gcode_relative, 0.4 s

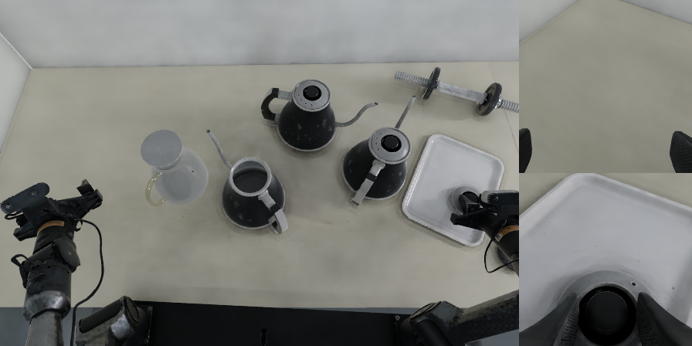R 301 -483 38, 79 6 -61, 7 -100 0, 41. L 238 441 180, 71 42 -57, 51 -86 0, 98. Camera 4 -2 869, 40 4 -92, 3 -100 -3

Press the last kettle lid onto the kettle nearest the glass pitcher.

T1 G91 G1 X0.2 Y-0.4 Z0.1 A0.3 B-0.1 C0.0 S14.5
T2 G91 G1 X0.0 Y0.0 Z0.0 A0.0 B0.0 C0.0 S98.8
